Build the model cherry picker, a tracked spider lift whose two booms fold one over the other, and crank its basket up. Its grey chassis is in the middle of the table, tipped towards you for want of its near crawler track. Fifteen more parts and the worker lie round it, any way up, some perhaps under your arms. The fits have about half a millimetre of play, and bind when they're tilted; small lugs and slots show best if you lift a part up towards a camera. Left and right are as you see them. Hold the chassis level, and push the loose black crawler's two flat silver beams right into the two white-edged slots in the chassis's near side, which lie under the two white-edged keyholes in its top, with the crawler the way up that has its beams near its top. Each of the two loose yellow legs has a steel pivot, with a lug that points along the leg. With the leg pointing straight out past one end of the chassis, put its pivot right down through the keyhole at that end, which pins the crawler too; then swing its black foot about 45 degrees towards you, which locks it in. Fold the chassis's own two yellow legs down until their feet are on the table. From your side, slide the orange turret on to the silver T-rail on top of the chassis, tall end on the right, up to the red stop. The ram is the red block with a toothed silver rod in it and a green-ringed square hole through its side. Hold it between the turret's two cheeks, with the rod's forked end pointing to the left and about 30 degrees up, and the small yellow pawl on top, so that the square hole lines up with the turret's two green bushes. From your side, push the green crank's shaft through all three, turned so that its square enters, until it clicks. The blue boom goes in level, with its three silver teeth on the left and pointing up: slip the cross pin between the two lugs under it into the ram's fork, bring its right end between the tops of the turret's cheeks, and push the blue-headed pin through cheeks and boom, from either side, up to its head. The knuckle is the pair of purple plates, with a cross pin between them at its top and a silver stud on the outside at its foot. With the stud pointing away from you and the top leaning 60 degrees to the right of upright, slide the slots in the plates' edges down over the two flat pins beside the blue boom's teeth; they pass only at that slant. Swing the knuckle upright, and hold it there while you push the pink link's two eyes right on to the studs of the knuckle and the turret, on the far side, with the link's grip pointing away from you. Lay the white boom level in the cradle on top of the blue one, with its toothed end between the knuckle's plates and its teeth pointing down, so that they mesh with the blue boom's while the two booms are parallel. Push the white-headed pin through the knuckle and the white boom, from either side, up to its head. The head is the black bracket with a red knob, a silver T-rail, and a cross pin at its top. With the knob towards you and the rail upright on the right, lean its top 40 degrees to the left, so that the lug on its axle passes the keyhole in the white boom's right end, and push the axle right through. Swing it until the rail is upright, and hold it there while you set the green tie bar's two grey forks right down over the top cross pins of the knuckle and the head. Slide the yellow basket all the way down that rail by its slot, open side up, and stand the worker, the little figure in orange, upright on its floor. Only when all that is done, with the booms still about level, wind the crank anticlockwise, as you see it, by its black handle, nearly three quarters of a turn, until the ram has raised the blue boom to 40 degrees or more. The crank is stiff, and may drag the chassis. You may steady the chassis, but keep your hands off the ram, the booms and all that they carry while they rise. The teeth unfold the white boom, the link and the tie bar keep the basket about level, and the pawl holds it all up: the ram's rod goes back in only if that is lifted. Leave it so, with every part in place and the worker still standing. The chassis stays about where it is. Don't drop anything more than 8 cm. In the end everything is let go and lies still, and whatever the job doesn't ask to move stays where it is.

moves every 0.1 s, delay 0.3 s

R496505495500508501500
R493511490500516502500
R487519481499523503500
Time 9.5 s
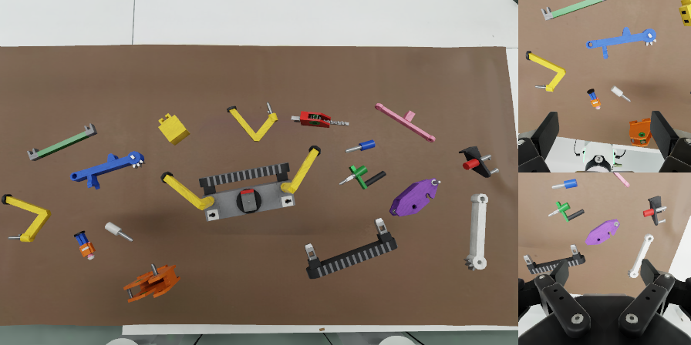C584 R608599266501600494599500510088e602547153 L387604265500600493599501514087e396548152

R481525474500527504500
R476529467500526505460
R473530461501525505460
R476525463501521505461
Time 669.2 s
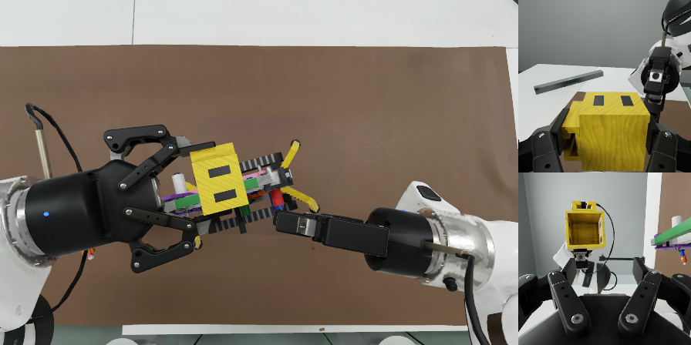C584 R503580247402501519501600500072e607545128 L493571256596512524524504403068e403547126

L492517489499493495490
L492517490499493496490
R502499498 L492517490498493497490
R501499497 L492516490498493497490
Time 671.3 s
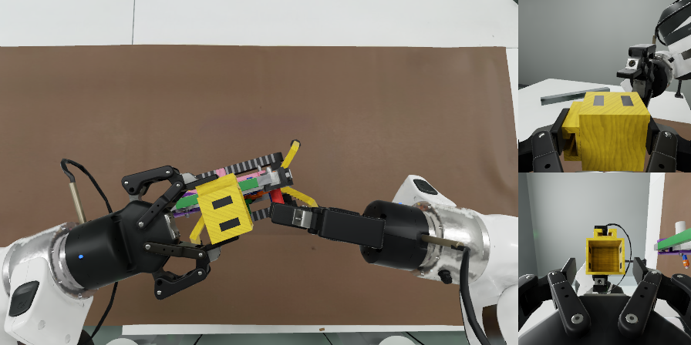C584 R502579249402500520500600501072e607545130 L493577250594499533533500406068e401548118

L502500503
L502500503
L502500503
L502499503
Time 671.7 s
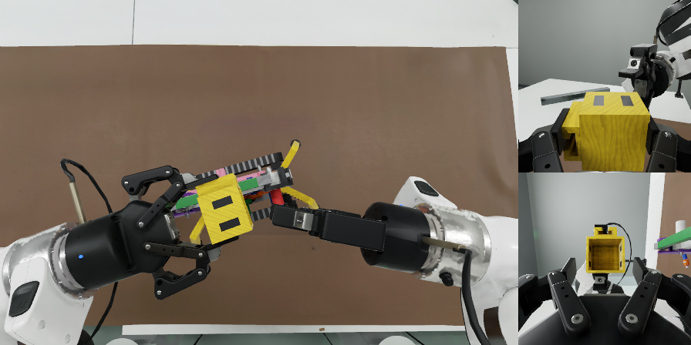C584 R502579248402500520500600501072e607545130 L493577250594499533533500406068e401548118

L502499502
hold
hold
hold
hold
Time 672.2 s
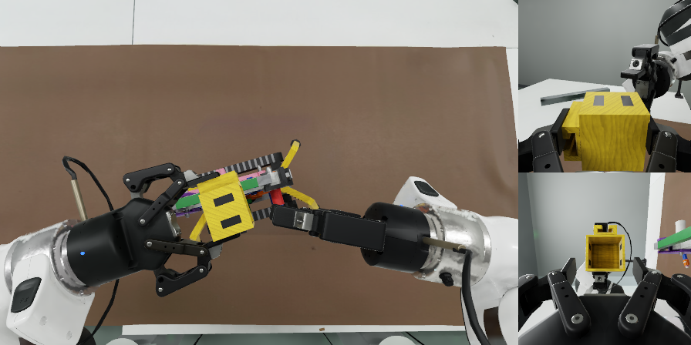C584 R502579248402500520500600501072e607545130 L493577251595499533533500405068e401548119

hold
R496500501
R492500502
R488500503499500499500
R486499505
R485499508
R484498511
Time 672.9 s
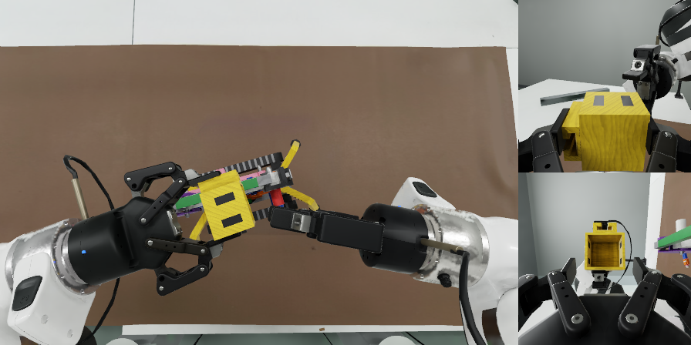C584 R501579247402500519500600501072e607545129 L493577251595499532532500405068e401548119

R482499513
R481499515
R480500516
R480501518
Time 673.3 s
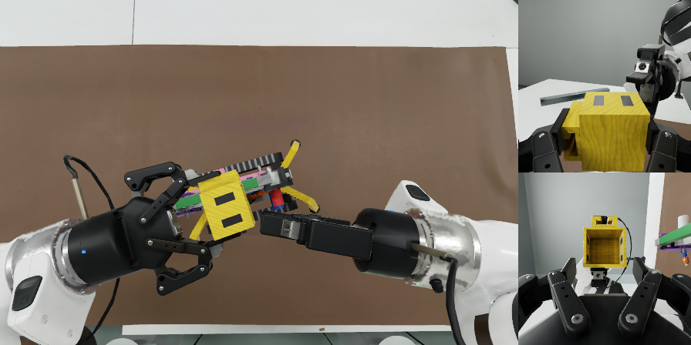C584 R498579246402501518502600501072e606545130 L493577251595499532532500405068e401548119

R482501518
R482501518
R482501517
R483501517
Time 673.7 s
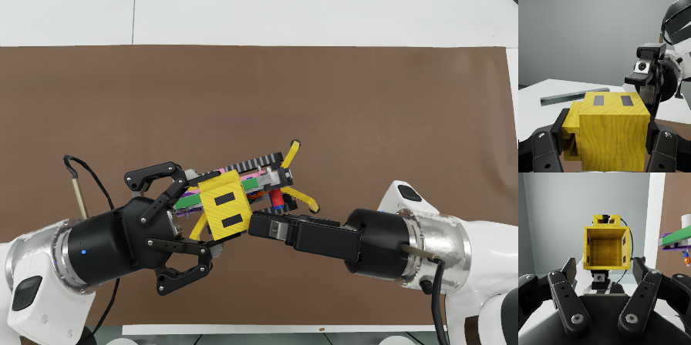C584 R495579246402502518502600501072e605545131 L493577251595499532532500405068e401548119

R486501516
R488501516
R490501515
R491501515
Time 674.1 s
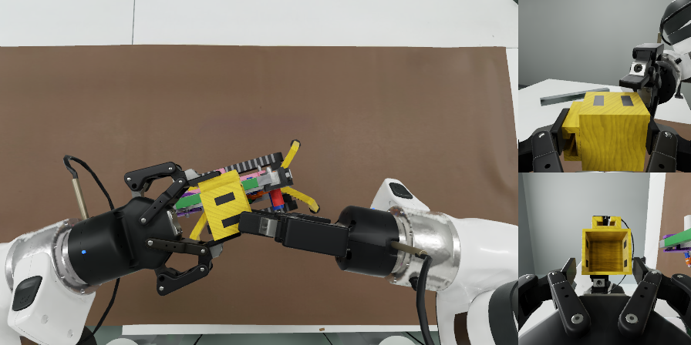C584 R493579247402502518502600501072e604545132 L493577251595499532532500405068e401548119

R491501514
R491501514
R491502513
R494502510
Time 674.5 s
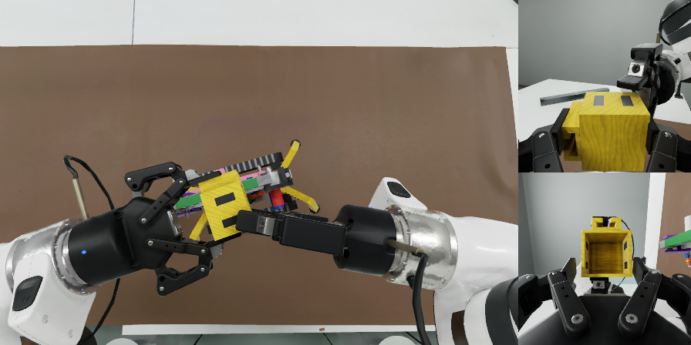C584 R492579247402501519502600501072e604545133 L493577251595499532532500405068e401548119

R497501506
R500500502
R502498499
R502498497
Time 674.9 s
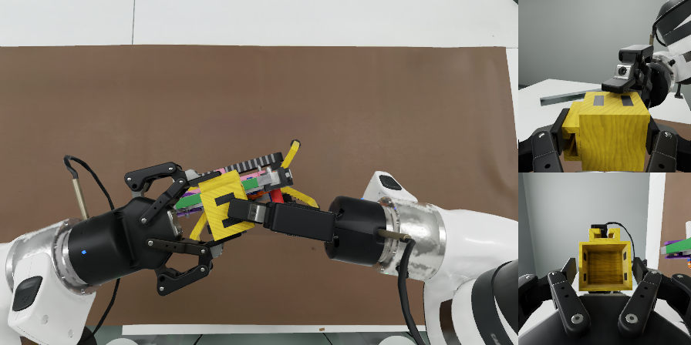C584 R490580251402501520501600499072e602545135 L493577251595499532532500405068e401548119

R503498497
R503499497
R503499497
R502499497
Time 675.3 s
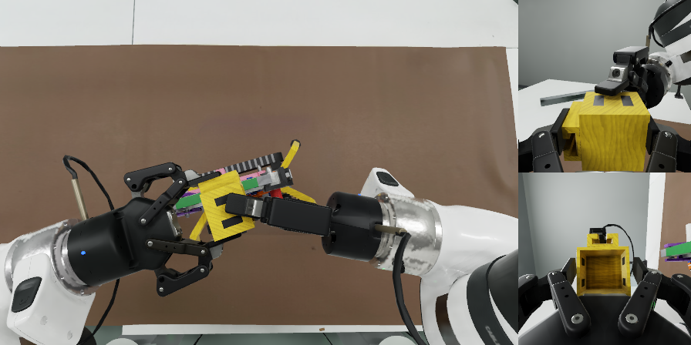C584 R490579251402501520501600499072e602545136 L493576251595499532532500405068e401548119

R502499497
R502499497
R502499497
R502499497
R502499497
R502500497
R502501497
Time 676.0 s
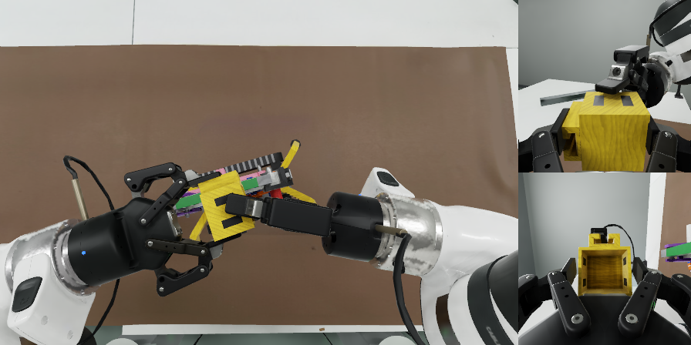C584 R490579251402501520501600500072e602545136 L493577251595499532532500405068e401548119

R501502498
R501502499
hold
R500500500500500500460
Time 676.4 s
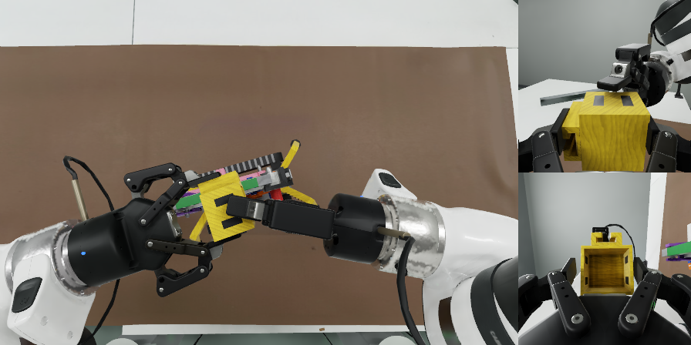C584 R490579251402501520501600500072e602545136 L493577251595499532532500405068e401548119

R500499500500500500460
R500499500500500500460
R500499500500500500460
R500499500500500500460
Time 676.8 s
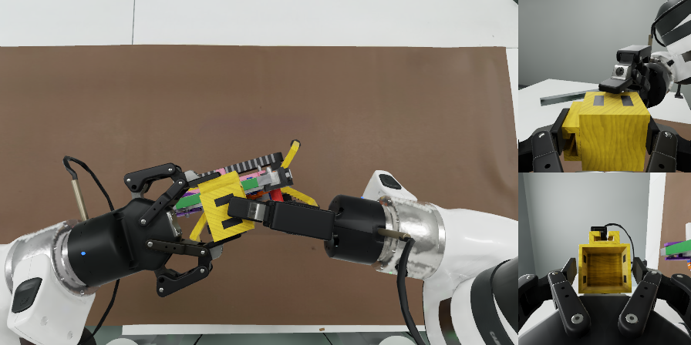C584 R490579251402501520501600500057e602545135 L493577251595499532532500405068e401548119

R500499500500500500460
hold
hold
hold
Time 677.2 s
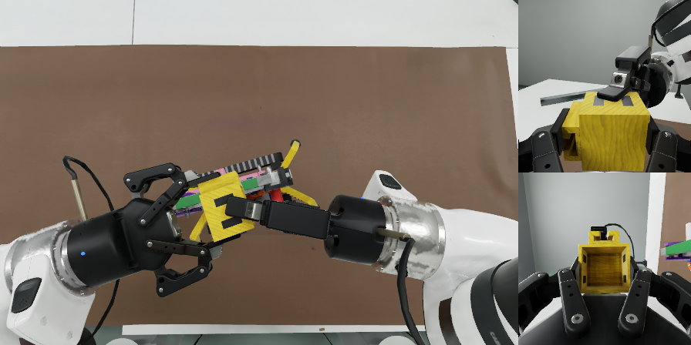C584 R490579251402501520501600500057e602545135 L493577251595499532532500405068e401548119

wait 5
L500501500499500501515
L500501500499500501515
L500501500499500501515
L500501500499500500510
hold
R499502501
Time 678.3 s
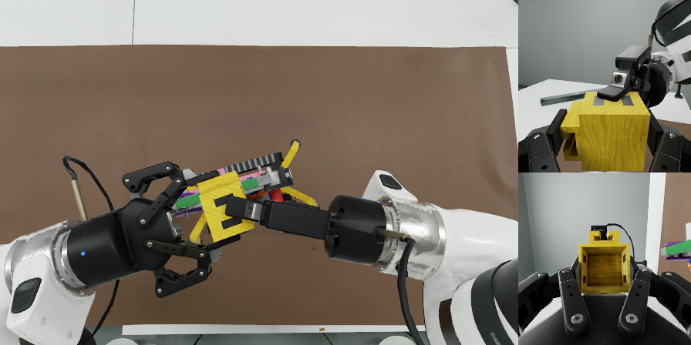C584 R490579250402501520501600500057e602545135 L493577251595499532533500405083e401548119

R499502501
R499502501
R499502501
R499502501
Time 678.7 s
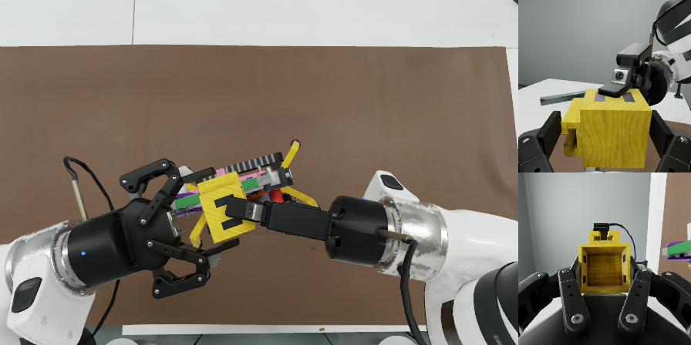C584 R491579250402501520501600500057e602545135 L493577251595499533533500405083e402548119

R499502501
R499502501 L491500497
R499502501 L482500494
R499502501 L469499489
R499502501 L459498484
R499502501 L453498480498502503500
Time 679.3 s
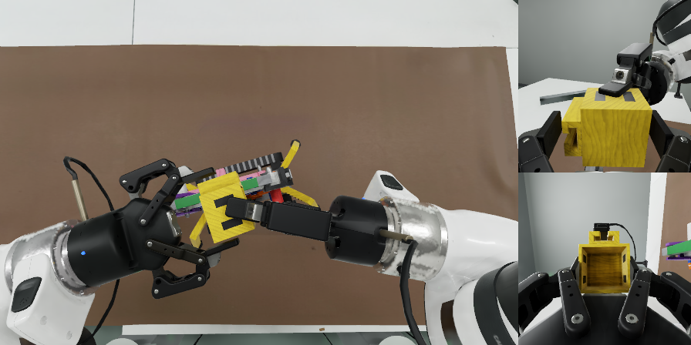C584 R491579250402501520501600500057e602545135 L492577251594500533533499406083e401549117

R499501501 L451500479495502508500
L462499482495502507500
R501502502505499496490 L463499484494502509500
R502502503510497491490 L462504485492503512500
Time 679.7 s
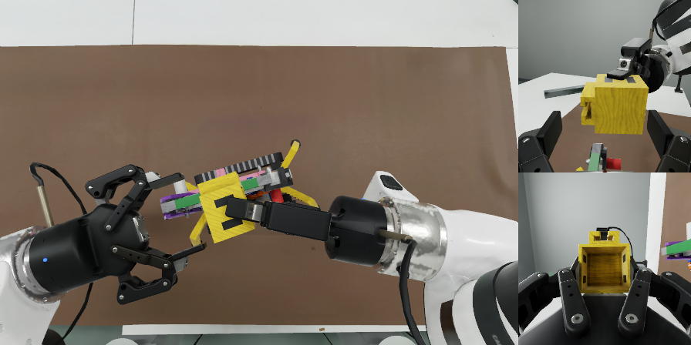C584 R491579250402501520501600500057e602545135 L479579248594506533533499406083e400550112

R502502503512497490490 L466505489492503510500
R504501504514496488490 L463504491492502510500
R505500506516495487490 L461504492492502511500
R506501506516495487490 L462504493492502511500
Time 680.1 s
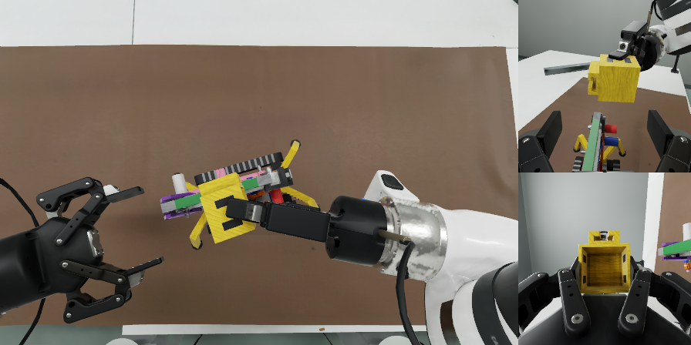C584 R491580250402505519505600504057e602545135 L467581244593521531533495406083e400552106

R508501508517495488490 L459504494492502511500
R508502508517495488490 L458506495492502511500
R508503508517494487490 L457507495492502512500
R509504509517493487490 L456509496492502512500
